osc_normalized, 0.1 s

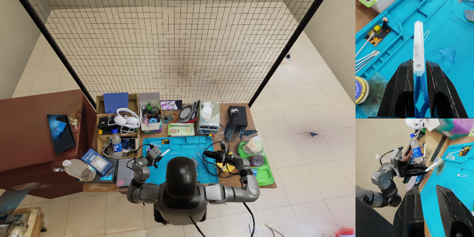R 228 -132 152, 24 97 -1, 55 -14 -82, 17. L 229 117 86, 51 -58 -63, -74 -67 2, 13. Camera -120 36 1118, 50 -1 -86, 1 -100 2

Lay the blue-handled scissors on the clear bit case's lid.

[0.000, 0.000, 0.000, 0.000, 0.000, 0.000, 0.54, -0.036, 0.085, 0.005, -0.003, 0.007, 0.051, 1.00]
